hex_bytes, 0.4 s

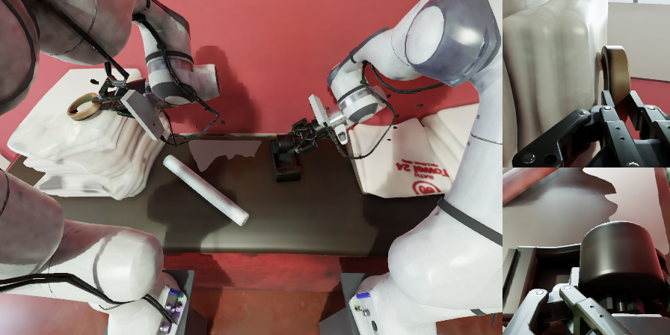R 123 648 628, -83 56 -9, -10 0 99, 74. L -421 393 549, -97 22 4, -22 -97 -5, 20. Camera 728, -1 78 63, 100 2 0

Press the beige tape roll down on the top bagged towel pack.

80D7EE7E280080080000081180E7ED81781F7FB993
